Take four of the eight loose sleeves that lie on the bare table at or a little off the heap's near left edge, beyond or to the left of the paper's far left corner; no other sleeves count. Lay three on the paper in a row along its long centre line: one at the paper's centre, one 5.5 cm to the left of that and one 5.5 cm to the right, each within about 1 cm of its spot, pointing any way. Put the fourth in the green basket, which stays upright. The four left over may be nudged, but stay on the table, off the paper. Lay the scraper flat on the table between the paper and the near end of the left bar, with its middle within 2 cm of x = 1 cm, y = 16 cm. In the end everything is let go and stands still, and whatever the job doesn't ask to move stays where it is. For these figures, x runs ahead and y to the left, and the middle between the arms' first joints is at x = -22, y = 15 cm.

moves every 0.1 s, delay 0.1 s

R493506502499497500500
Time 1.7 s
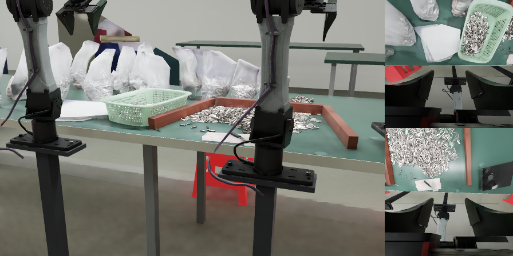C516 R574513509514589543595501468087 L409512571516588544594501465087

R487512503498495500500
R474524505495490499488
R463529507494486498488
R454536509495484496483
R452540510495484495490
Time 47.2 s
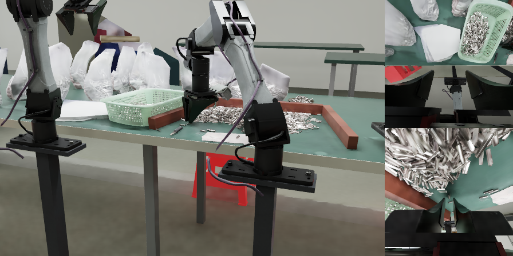C516 R497583551500600500547501412021 L409512571516588544594501465087

R503512498497498499500
R500500500500500500500
hold
R501499500
R502499501
R502499501500500500479
R502499501500500500479
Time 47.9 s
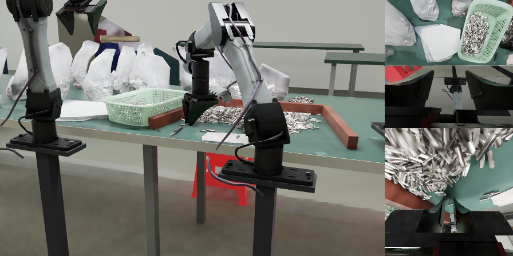C516 R497584550500600499547499412010 L409512571516588544594501465087

R502499501500500500490
R502499501
R502500501
R502499501
R502491501
R502482501500499500497
R507467493501488500497
R512453485502477499497
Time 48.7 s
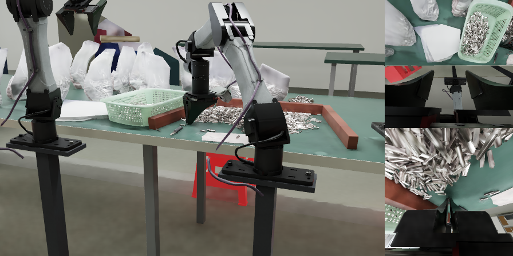C516 R497583551500600499547499412004 L409512571516588544594501465087

R526455463502465499497
R537456446504457499497
R545470433505451499497
R547484438508448500497
R542498452509448500497
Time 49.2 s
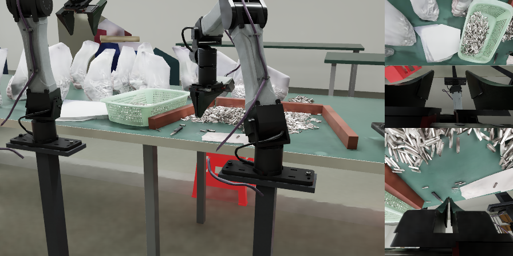C516 R508573527501600498583498444004 L409512571516588544594501465087

R536506463510449501497
R524510483510458501497
R516512496510467501497
R508506507509479502497
R505499509508487502497
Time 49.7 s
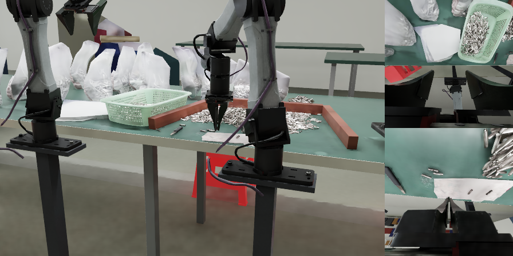C516 R516579514500600501599501484004 L409512571516588544594501465087

R503493510507493501497
R503492508506496501497
R503491505504497501497
R503491504504498501497
R503491504504498501497
